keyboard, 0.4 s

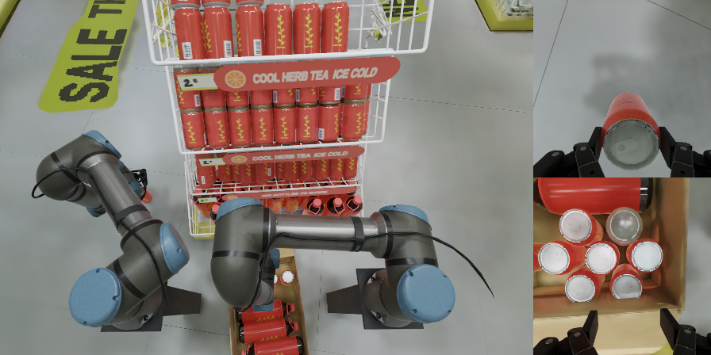R -102 1353 182, 0 100 0, -99 0 -11, 73. L -672 1410 570, 0 100 1, 27 1 -96, 64. Camera 1564, 0 91 42, 100 0 0

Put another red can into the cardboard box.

R> d12 r4 w2 k1 e2 l1 z14 L> d7 r7 s9 k1 x19
